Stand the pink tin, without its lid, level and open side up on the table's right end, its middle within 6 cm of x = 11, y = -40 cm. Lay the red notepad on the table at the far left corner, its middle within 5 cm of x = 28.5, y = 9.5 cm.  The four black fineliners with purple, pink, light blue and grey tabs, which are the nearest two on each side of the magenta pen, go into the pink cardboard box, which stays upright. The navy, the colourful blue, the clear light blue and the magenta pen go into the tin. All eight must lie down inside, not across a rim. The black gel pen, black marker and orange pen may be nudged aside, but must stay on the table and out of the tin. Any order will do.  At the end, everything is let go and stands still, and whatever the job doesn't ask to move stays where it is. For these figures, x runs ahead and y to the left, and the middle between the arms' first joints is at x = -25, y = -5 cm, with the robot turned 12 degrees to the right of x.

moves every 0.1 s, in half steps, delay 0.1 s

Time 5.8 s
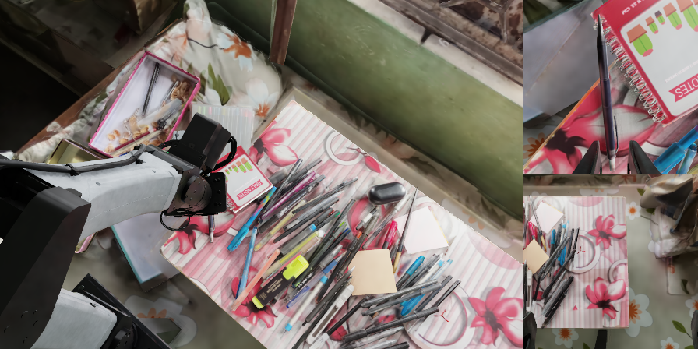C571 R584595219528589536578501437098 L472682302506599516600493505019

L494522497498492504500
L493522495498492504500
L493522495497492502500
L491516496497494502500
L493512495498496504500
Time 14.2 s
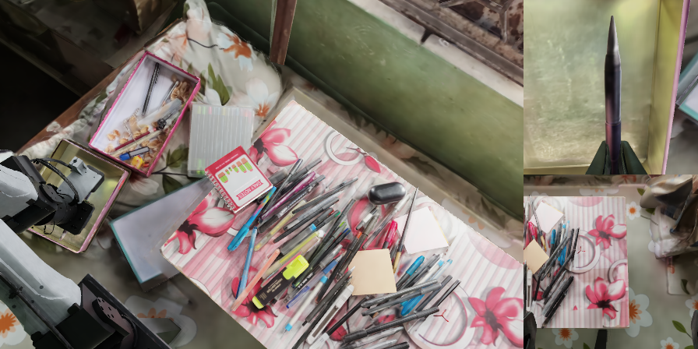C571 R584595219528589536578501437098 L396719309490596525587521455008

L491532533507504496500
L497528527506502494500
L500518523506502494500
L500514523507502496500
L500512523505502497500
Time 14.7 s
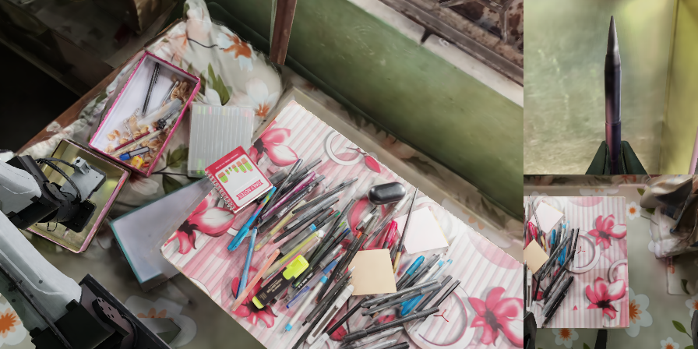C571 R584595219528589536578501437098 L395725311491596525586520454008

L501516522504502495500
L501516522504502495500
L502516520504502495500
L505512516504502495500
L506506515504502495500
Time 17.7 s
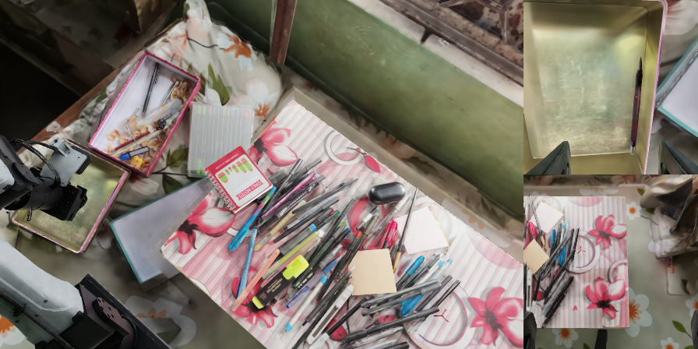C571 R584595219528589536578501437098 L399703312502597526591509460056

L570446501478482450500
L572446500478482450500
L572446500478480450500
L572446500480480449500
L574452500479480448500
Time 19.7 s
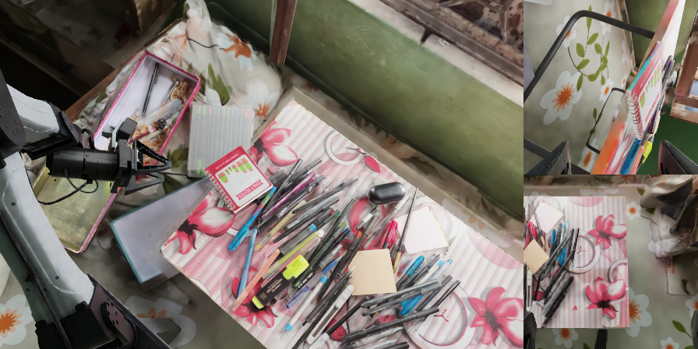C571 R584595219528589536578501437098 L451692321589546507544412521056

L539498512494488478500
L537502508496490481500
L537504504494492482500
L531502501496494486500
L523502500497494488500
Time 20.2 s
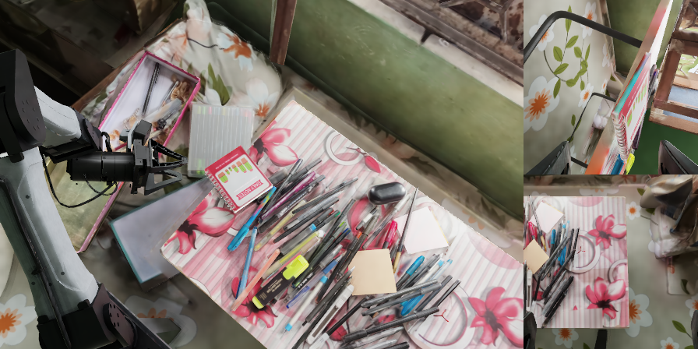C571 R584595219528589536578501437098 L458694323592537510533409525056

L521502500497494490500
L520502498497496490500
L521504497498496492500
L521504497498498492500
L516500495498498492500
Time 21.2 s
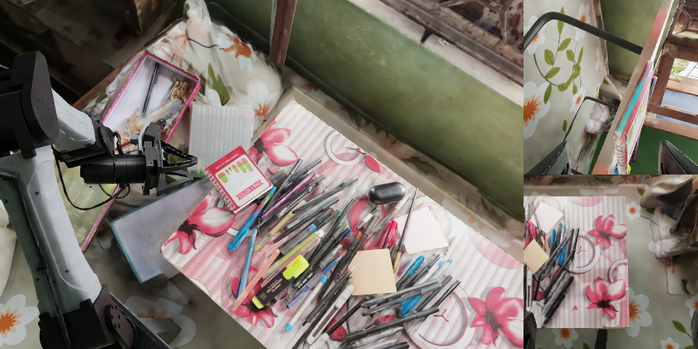C571 R584595219528589536578501437098 L462696324593533512529408527056

L504494495
L503494498
L502496499
hold
hold
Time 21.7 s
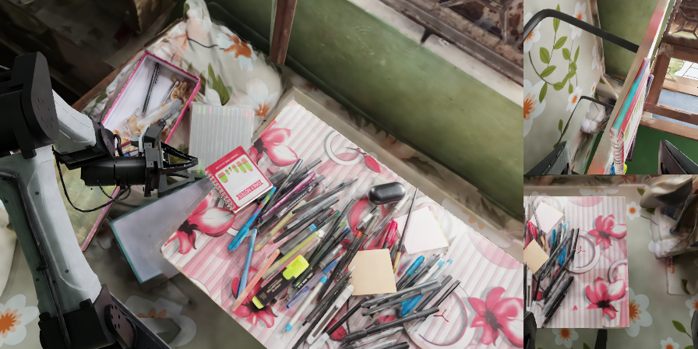C571 R584595219528589536578501437098 L463696323594532513527408528056

hold
L522500499500508500500
L541500499500516500500
L557502499500522500500
L562504503500524500500
L543500502500518500495
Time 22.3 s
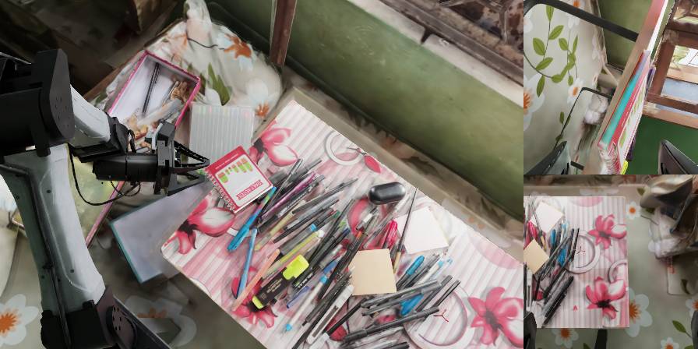C571 R584595219528589536578501437098 L470695322595532504530408525056

L528496500497510499495
L510486501497504499492
L500478504498500501492
L497472506501500502492
L497464511503498501492
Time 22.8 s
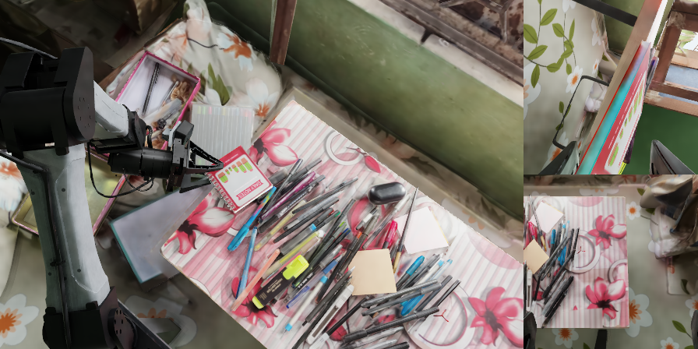C571 R584595219528589536578501437098 L476695321595531496531408525044

L496458514504498502492
L495454515505498501492
L495456515505498501492
L495458512503498501492
L495466512503498501492
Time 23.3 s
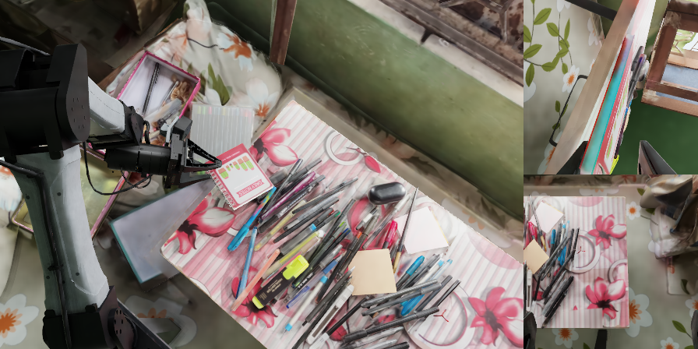C571 R584595219528589536578501437098 L476690322595531497531408524030

L495474512503498501492
L495480512503498501492
L494482510503498501492
L494482510503498501492
L495482512503498501493
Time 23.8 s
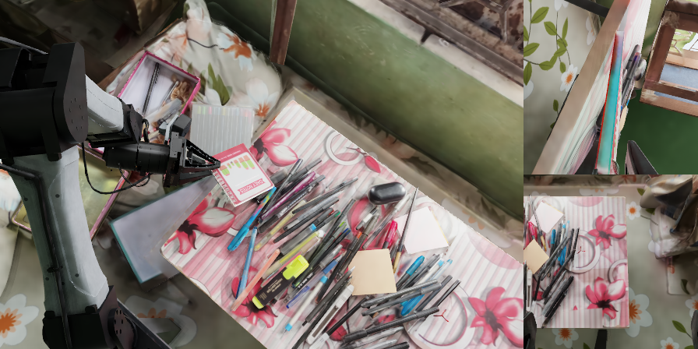C571 R584595219528589536578501437098 L476688322595531496531408525015

L497484511503500501494
L498490508503500501495
L499496505501500502495
L498500504503500501495
L499500505503500501495
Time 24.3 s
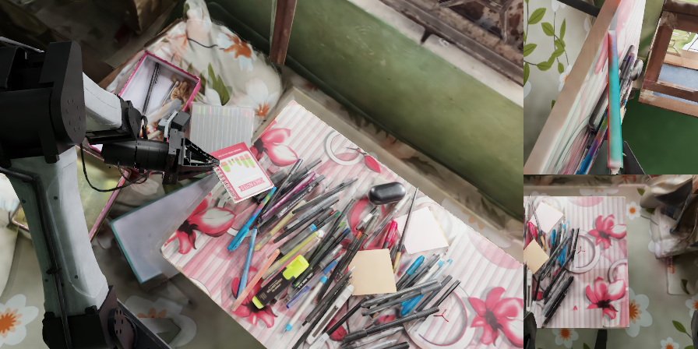C571 R584595219528589536578501437098 L476686322595531497531408524006

L499500503503500501495
L499500503503500501506
hold
hold
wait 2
L507476508
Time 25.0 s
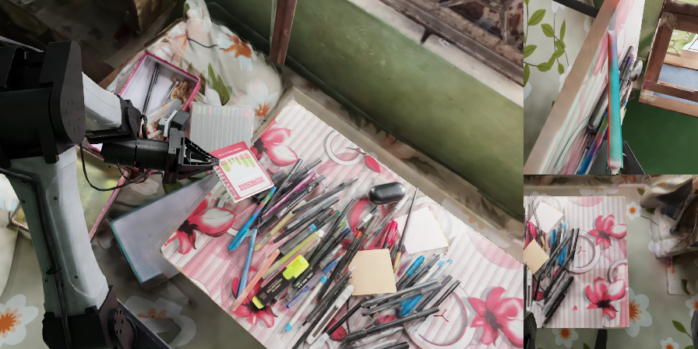C571 R584595219528589536578501437098 L475686323595531497531408524006

L513450514
L523434528500504500500
L535434533497506499500
L551458540492512498500
L557478546487512498500
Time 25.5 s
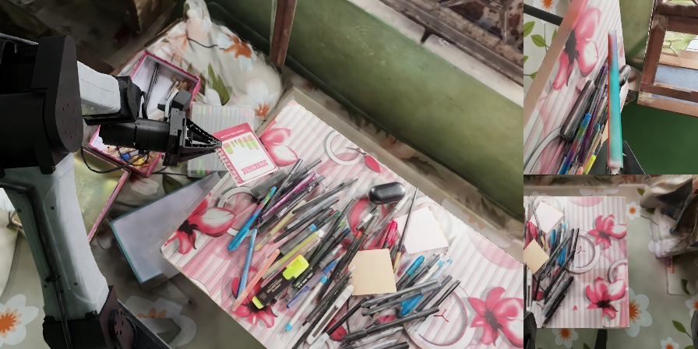C571 R584595219528589536578501437098 L478677329594533497533407518006

L560492551487514498500
L561510548483514498500
L558526540478514499500
L559530537478514499500
L555532535478512499500
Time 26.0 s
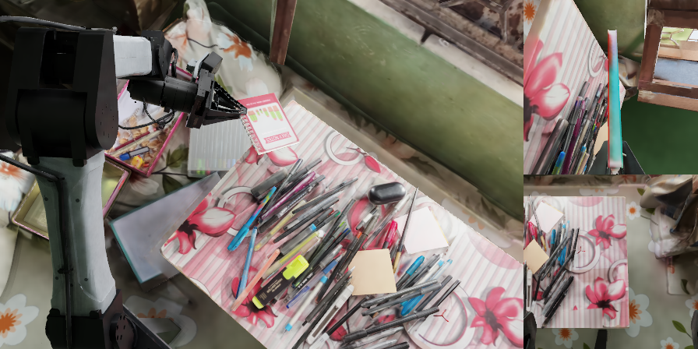C571 R584595219528589536578501437098 L491672344593533488535407511006

L551536532481512499500
L540552521479508500500
L532568511479506500500
L521582500479504500500
L516586495481502499500
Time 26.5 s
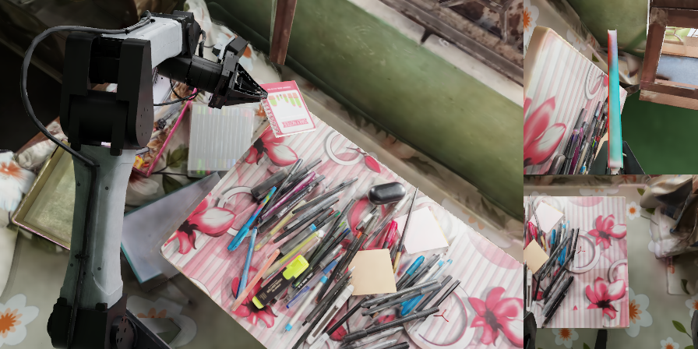C571 R584595219528589536578501437098 L500676353592533481536407510006

L510572489486500499500
L509562488488500500540
L509554492492500498540
L508556493492500498534
L507560491492500498511
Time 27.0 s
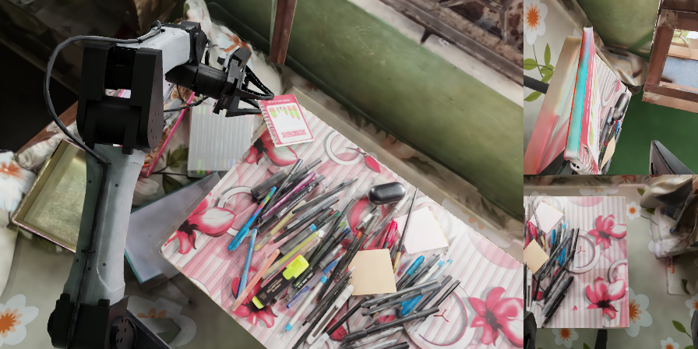C571 R584595219528589536578501437098 L501684354592533479536408513048

L506556487492502498506
L507552489492502498500
L507548489495502499500
L504550484492502498500
L503550482492500498500
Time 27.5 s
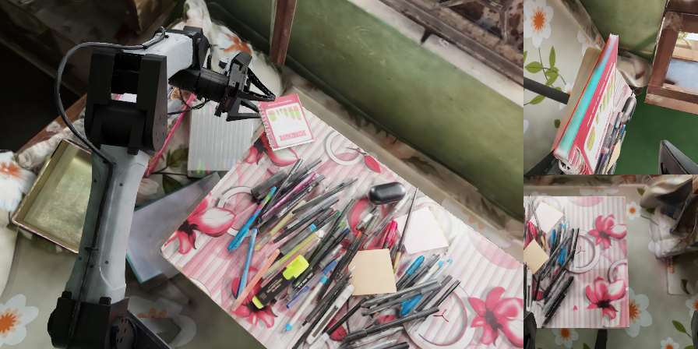C571 R584595219528589536578501437098 L501688355592533479536408514056

L504548484492500498500
L504542484495500499500
L505540481492502498500
L504540479490502499500
L504538479490502499500
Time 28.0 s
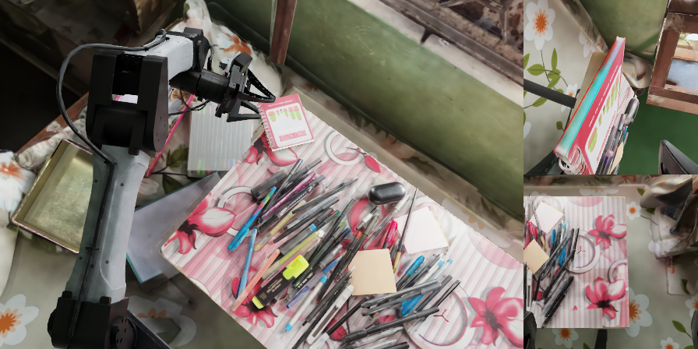C571 R584595219528589536578501437098 L501690355592533480536408513056

L504536479492502498500
L503530482493502500500
L503518489
L501506497
hold
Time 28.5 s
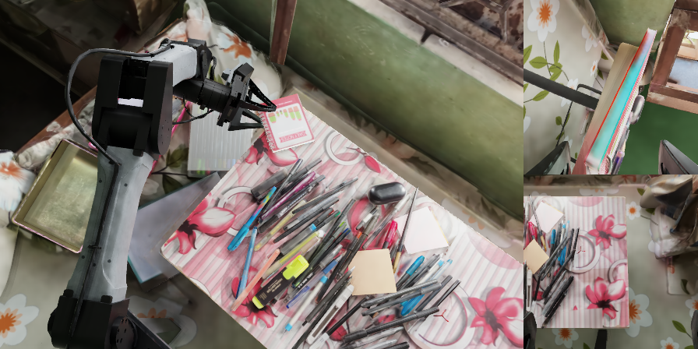C571 R584595219528589536578501437098 L502695352592532477536408517056

L499496503
hold
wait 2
L475498505500492500500
L452496509500486500500
L435482512501484502500
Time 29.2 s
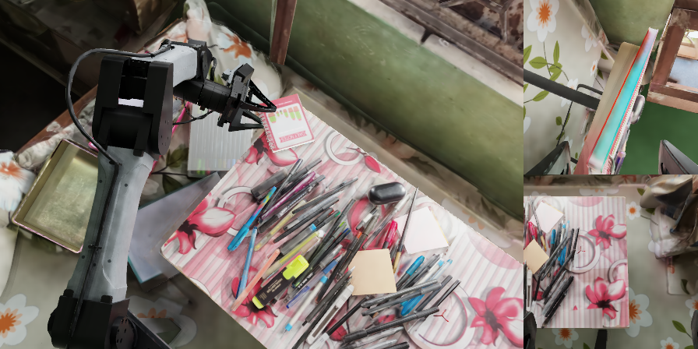C571 R584595219528589536578501437098 L501696351592532477536408518056

L421454532511482503500
L434406534523492512500
L457376521533506520500
L478370499536518530500
L489380481536522537500
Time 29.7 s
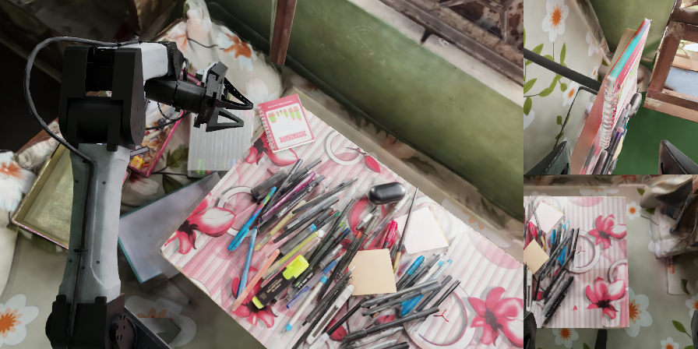C571 R584595219528589536578501437098 L489688352592536484538409518056

L497416460531526542500
L506446450529526546500
L512474449530528547495
L513488451532528546495
L515494459538526545492
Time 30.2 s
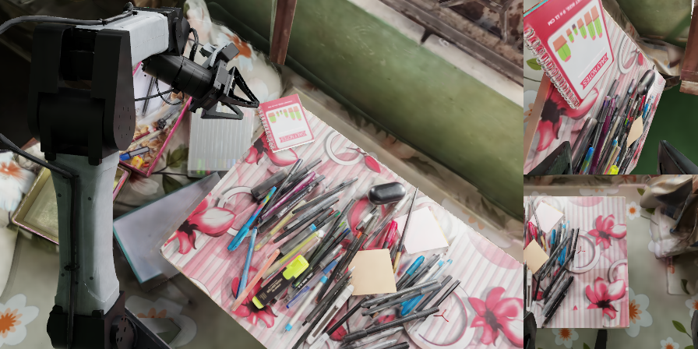C571 R584595219528589536578501437098 L492674344579557478557418496053

L515498466542526545492
L515498470544524544492
L516500476546524543492
L516500479546524543492
L515500482546522543492
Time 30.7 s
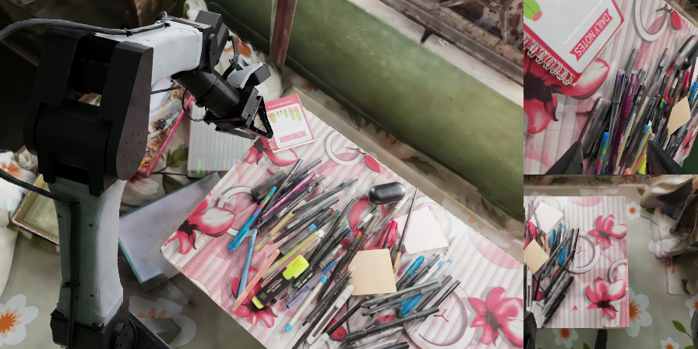C571 R584595219528589536578501437098 L498675331559577475571436469039

L514500485546520543492
L514498485545520541492
L512496486545518541492
L514494487547518540492
L514496485547516540492
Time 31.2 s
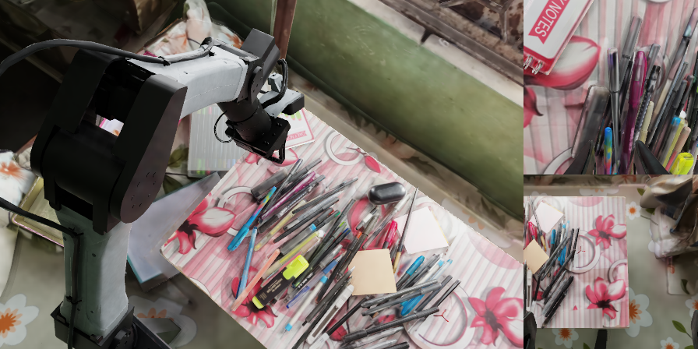C571 R584595219528589536578501437098 L504677321535592482573461444024

L517496485547516537493
L508492502537508527500
L505496509534502522500
L505498513532500519500
L505500509531500517500
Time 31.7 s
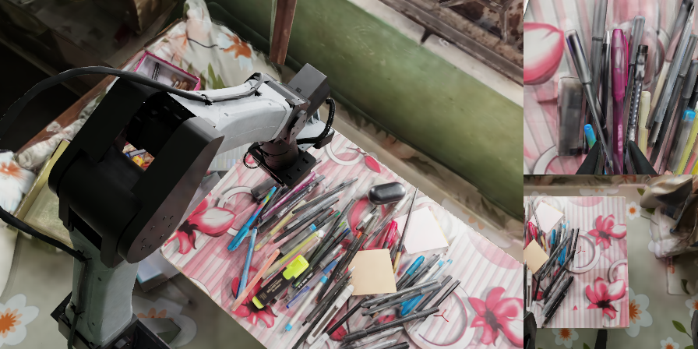C571 R584595219528589536578501437098 L509680312515599493568484428016

L509498504529500513500
L508494509524498509500
L501496518522494506500
L500496523518492503500
L499500519518492503500
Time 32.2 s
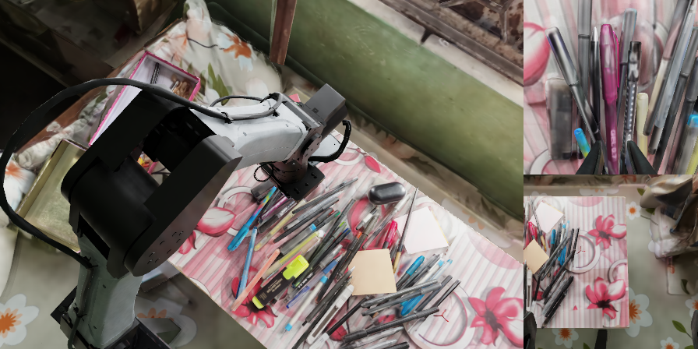C571 R584595219528589536578501437098 L511682309509600499565494425016

L502504515515494503500
L502508511514494504500
L502508511513494502500
L498506513511494503500
L495506515511492503500
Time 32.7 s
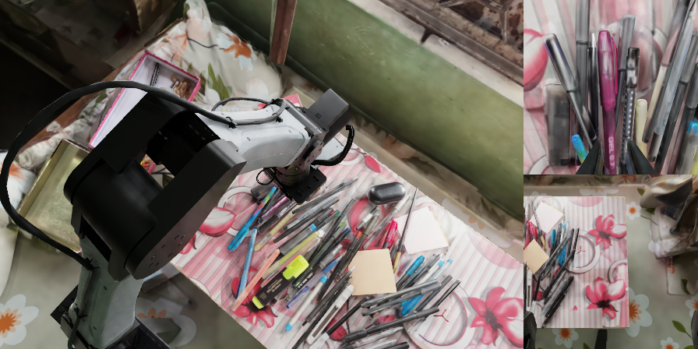C571 R584595219528589536578501437098 L512683309509600502565495424016

L493504516511492503500
L493504516511492503500
L492504514510494506500
L493502516510494506500
L495500512509494504500
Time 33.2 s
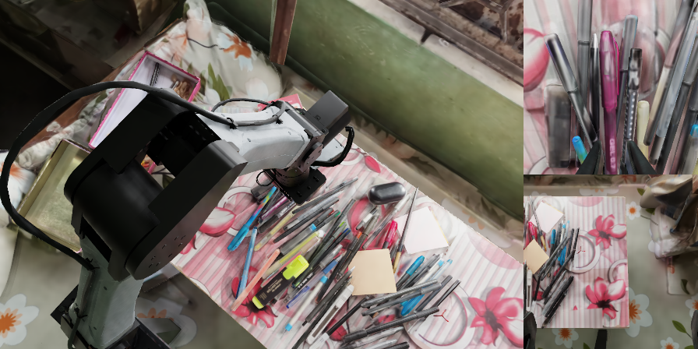C571 R584595219528589536578501437098 L512684310509600504566497425016

L498500508505496501500
L498500504
hold
hold
hold
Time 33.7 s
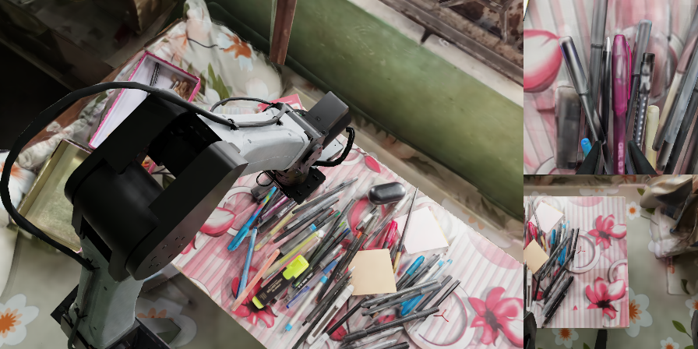C571 R584595219528589536578501437098 L511684311507599507568500426016

hold
L506510499498502501500
L510524497496502505500
L510522497
L510526501
L510520506497502502500
L511518507
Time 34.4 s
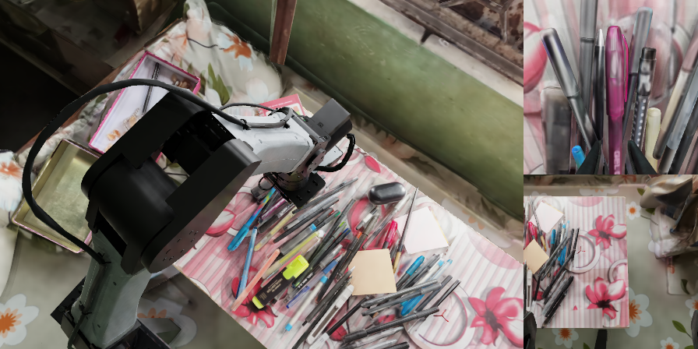C571 R584595219528589536578501437098 L511688309504600504567500426016

L511518507498500501500
L509516507497500502500
L510516508
L511510507
L507510505
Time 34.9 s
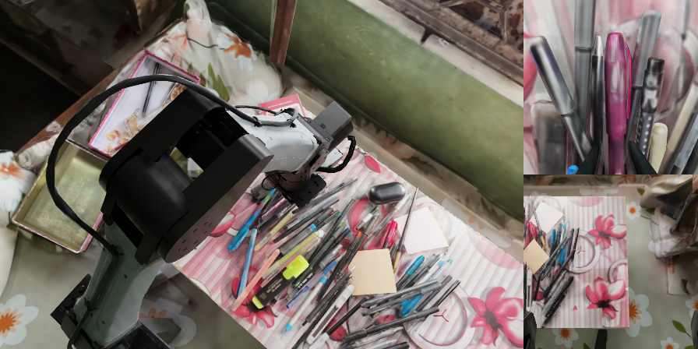C571 R584595219528589536578501437098 L512692310503600503567500426016

L507508505498500501500
L507508505
L507506505
L507502505
L507500505
